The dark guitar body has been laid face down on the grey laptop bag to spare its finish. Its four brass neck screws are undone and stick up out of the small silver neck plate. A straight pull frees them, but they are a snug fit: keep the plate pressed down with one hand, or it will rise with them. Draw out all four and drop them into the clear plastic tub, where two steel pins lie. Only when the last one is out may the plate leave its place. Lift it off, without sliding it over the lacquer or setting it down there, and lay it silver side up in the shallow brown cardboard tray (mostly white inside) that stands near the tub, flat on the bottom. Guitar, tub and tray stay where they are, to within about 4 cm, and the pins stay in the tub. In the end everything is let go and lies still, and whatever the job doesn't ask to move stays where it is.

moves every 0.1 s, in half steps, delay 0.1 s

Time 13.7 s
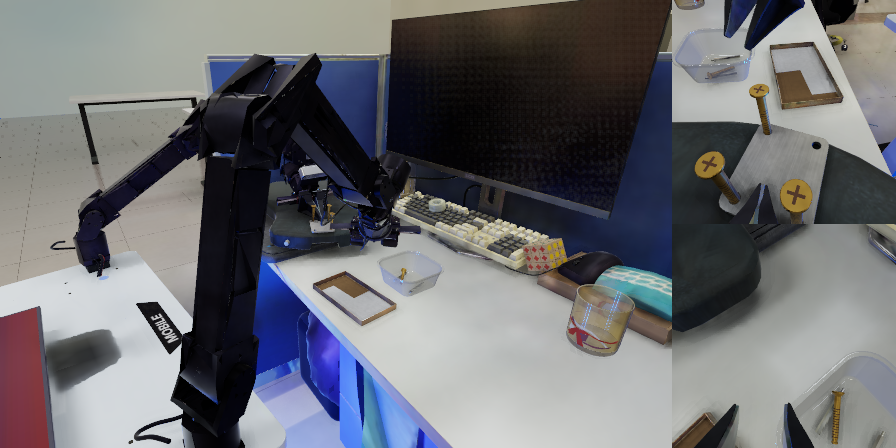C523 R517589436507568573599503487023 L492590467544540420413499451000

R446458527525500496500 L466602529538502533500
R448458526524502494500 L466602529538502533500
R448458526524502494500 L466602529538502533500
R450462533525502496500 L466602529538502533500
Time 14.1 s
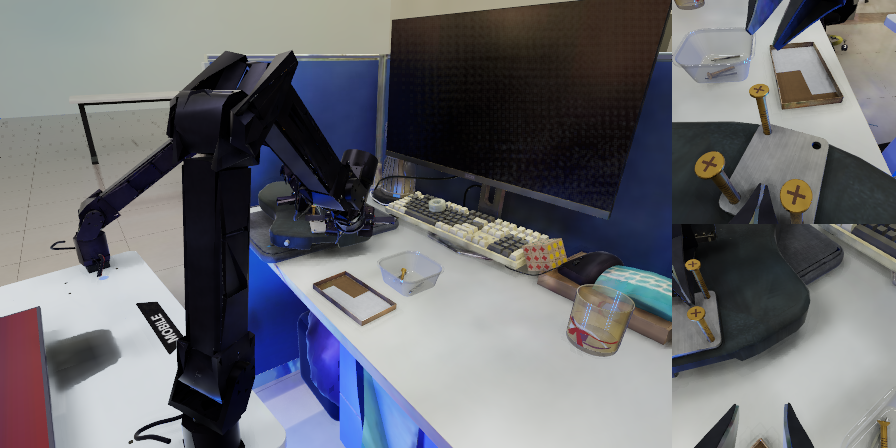C523 R505583441506557582600503490023 L492590467544540420413499451000

R454466540524502497500 L466602529538502533500
R475476529515504498500 L466602529538502533500
R489490533513504498500 L466602529538502533500
R494502540508504499500 L466602529538502533500
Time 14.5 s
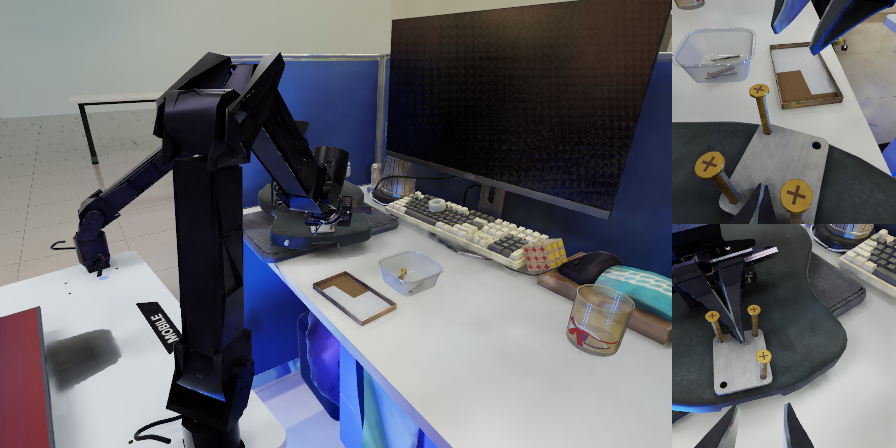C523 R496579447505548588600502493023 L492590467544540420413499451000

R496502541507504498500 L466602529538502533500
R498490530508504497500 L466602529538502533500
R503494524507504498500 L466602529538502533500
R507498525504504498500 L466602529538502533500
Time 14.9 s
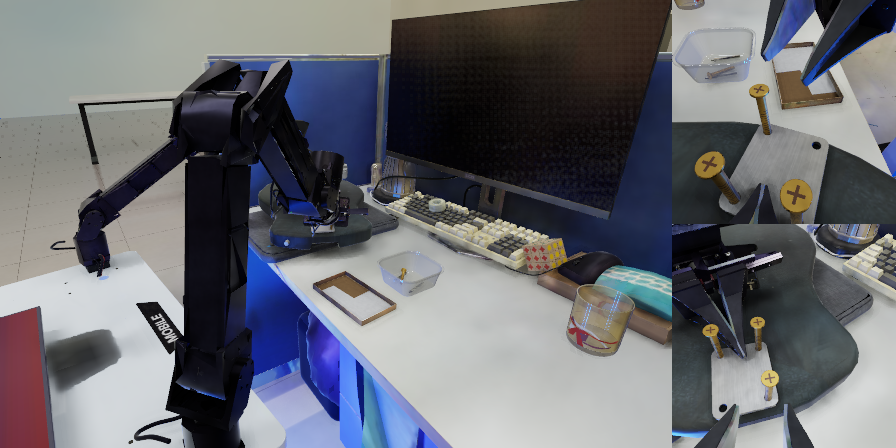C523 R495581452506546589600502492023 L492590467544540420413499451000

R506500524 L466602529538502533500
R506498521 L466602529538502533500
R507498519 L466602529538502533500
R507498519504504498500 L466602529538502533500
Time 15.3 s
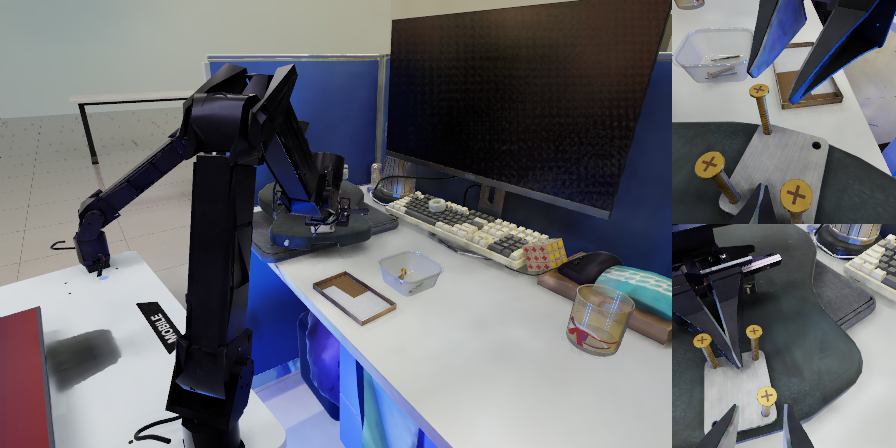C523 R496582455506546589600502492023 L492590467544540420413499451000

R507498519504504498500 L466602529538502533500
R504496517506504500500 L466602529538502533500
R504492511506504500500 L466602529538502533500
R505492507 L466602529538502533500
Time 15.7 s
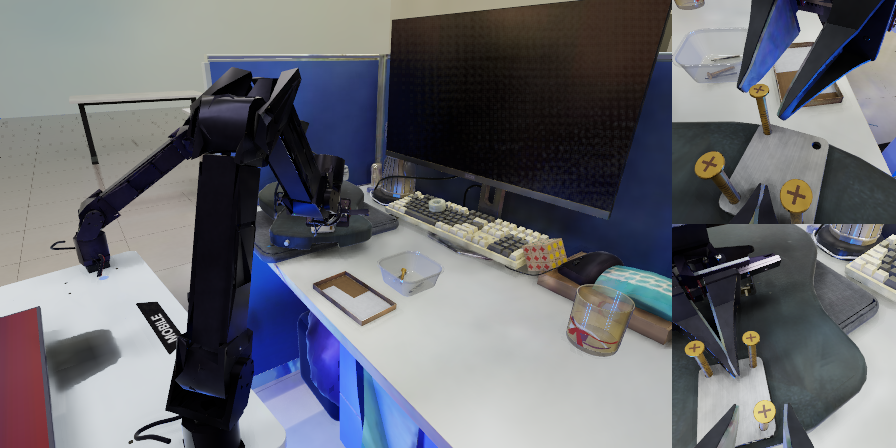C523 R496584458506545589600502492023 L492590467544540420413499451000

R506492505 L466602529538502533500
R506492505 L466602529538502533500
R506492505 L466602529538502533500
R505494504 L466602529538502533500
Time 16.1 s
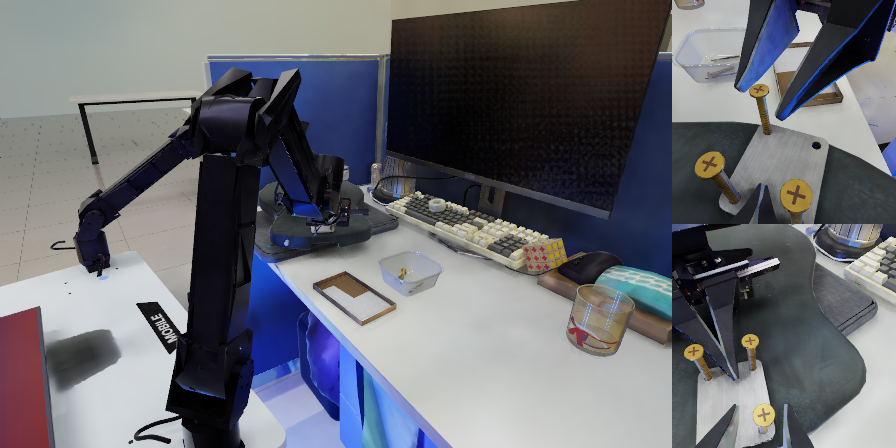C523 R496583458507545589600502491023 L492590467544540420413499451000

R502496501 L466602529538502533500
R500498503 L465602531538502533500
L466602529538502533500
L466602529538502533500
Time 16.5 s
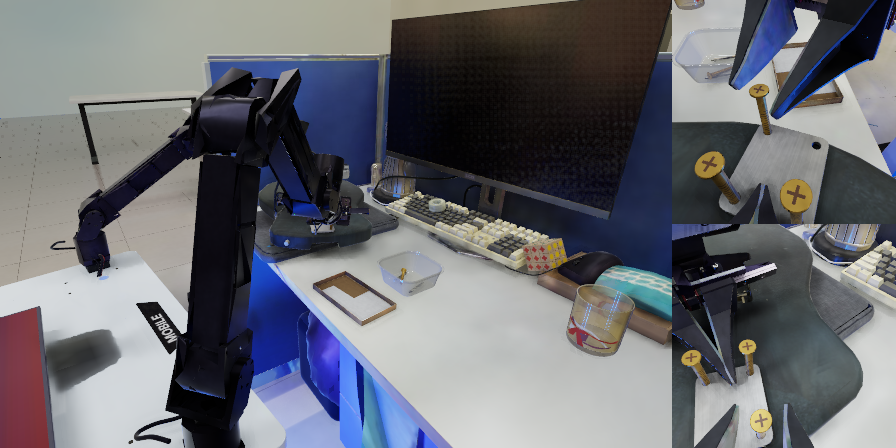C523 R496583458508544590600502490023 L492590467544540420413499451000

L466602529538502533500
L466602529538502533500
R500500500500500500477 L466602529538502533500
R500500500500500500477 L466602529538502533500
R500500500500500500489 L466602529538502533500
R500500500500500500489 L466602529538502533500
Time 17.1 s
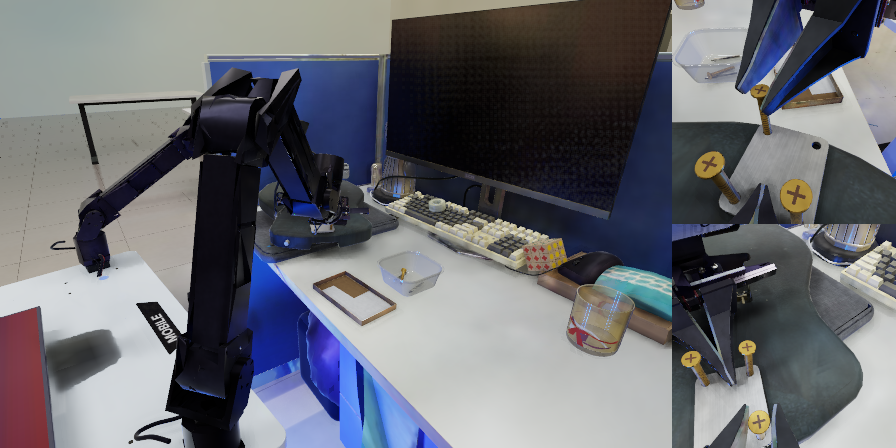C523 R496583458508544590600502490011 L492590467544540420413499451000

R500500500500500500489 L466602529538502533500
R500492500 L466602529538502533500
R500484500 L466602529538502533500
R498476499 L465602531538502533500
R498468499 L465602531538502533500
R500464500 L466602529536502532500
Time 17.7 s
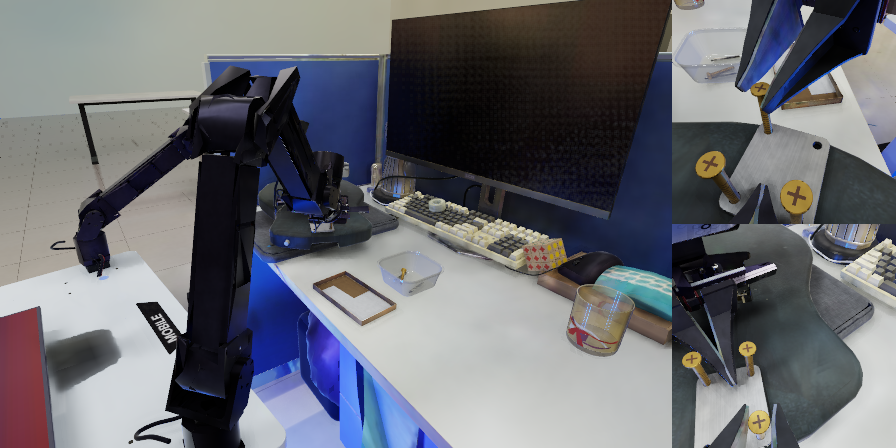C523 R496582458508545589600502490011 L492590467544540420413499451000

R502464501 L466602529536502532500
R506484476 L468602528536502532500
R510490455496500502490 L468602528536502532500
R525500447490498502490 L468602528536502532500
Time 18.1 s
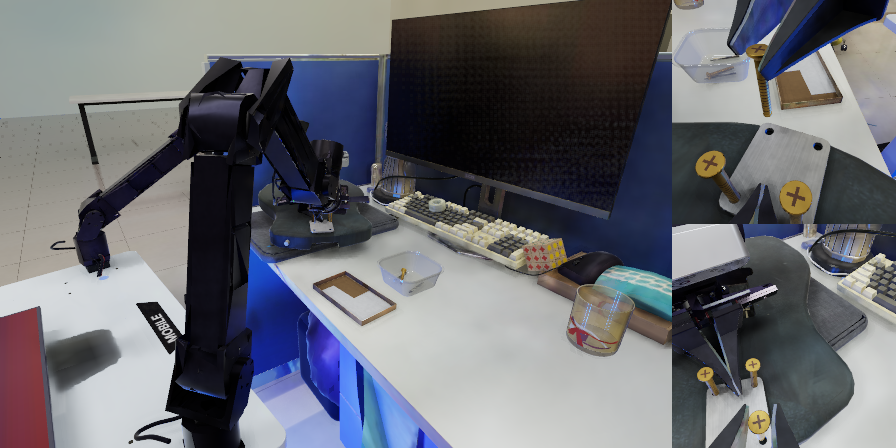C523 R496576457508544590600502490011 L492590467544540420413499451000

R543508448483500501490 L468602528536502532500
R554520454477500501490 L468602528536502532500
R554522463476500503490 L468602528536502532500
R557522465475500504490 L468602528536502532500
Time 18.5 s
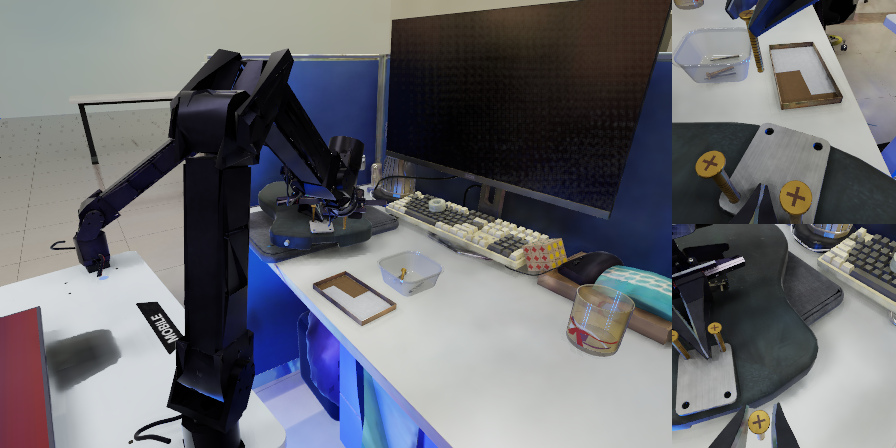C523 R506577448510552585599502488011 L492590467544540420413499451000

R557528465473500506490 L468602528536502532500
R556532464472500505490 L468602528536502532500
R555530465472498505490 L468602528536502532500
R555528465473498506490 L468602528536502532500
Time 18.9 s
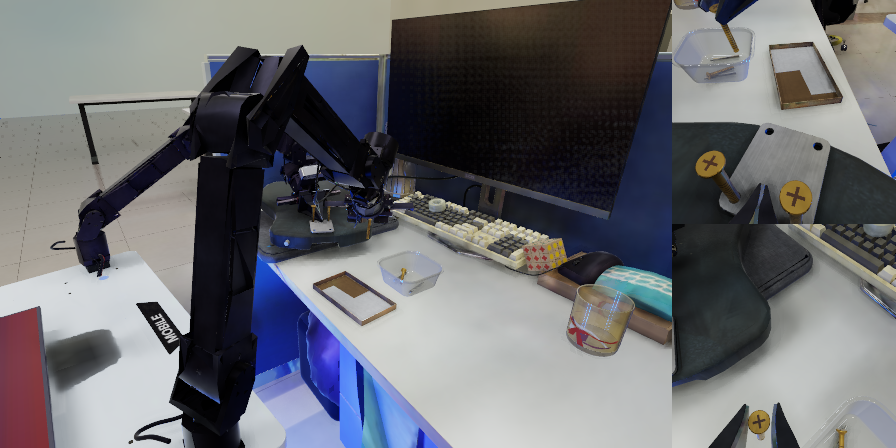C523 R518580443511564576599502485011 L492590467544540420413499451000

R555528465473500506490 L468602528536502532500
R552536463476500506490 L468602528536502532500
R549540463479498506490 L468602528536502532500
R527528476488498505490 L468602528536502532500
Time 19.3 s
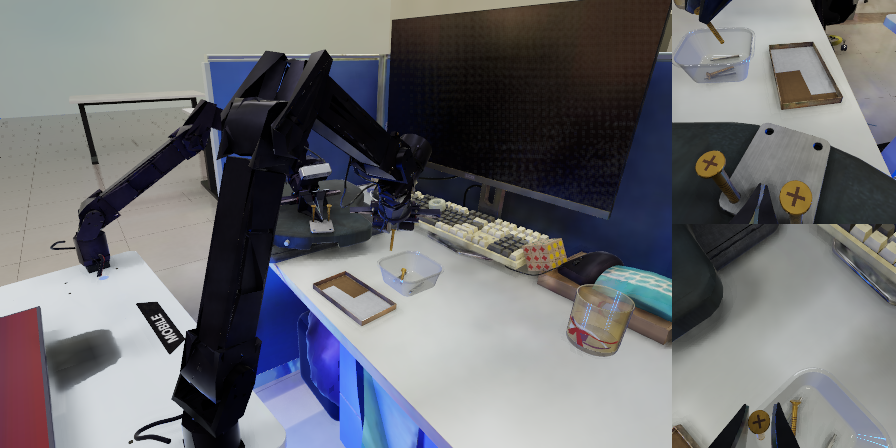C523 R531585437511575565598501482011 L492590467544540420413499451000

R517526480492496503490 L468602528536502532500
R520528483495496503490 L468602528536502532500
R517532483493496505490 L468602528536502532500
R513522485495498503490 L468602528536502532500
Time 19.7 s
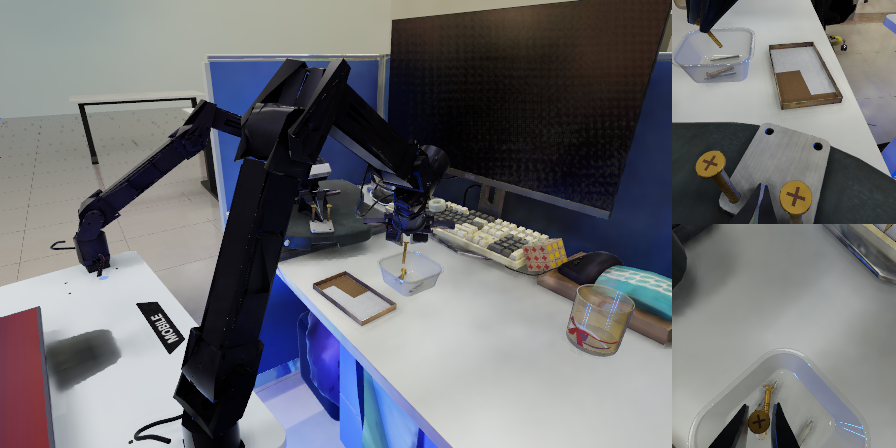C523 R536590434510579561598502482011 L492590467544540420413499451000

R506516490 L466602529536502532500
R505516491 L468602528536502532500
R505518491 L468602528536502532500
R504518493 L468602528536502532500
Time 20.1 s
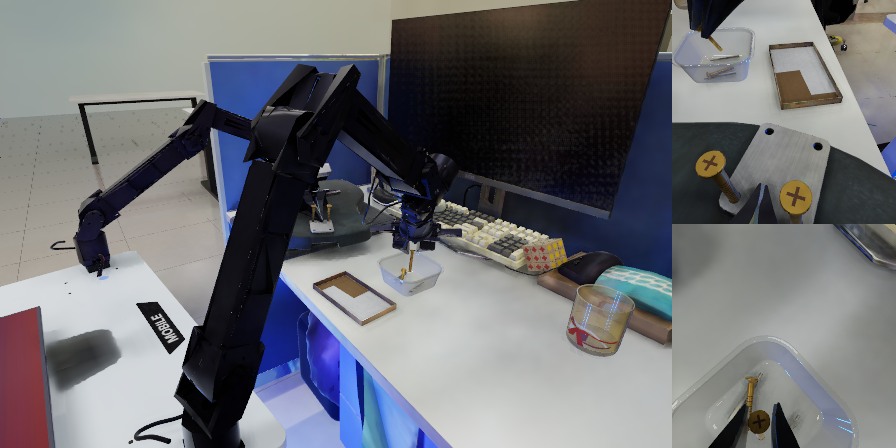C523 R539594432510580560598501482011 L492590467544540420413499451000

R502516494 L468602528536502532500
R502514494 L468602528536502532500
R501514493 L468602528536502532500
R500514494 L468602528536502532500
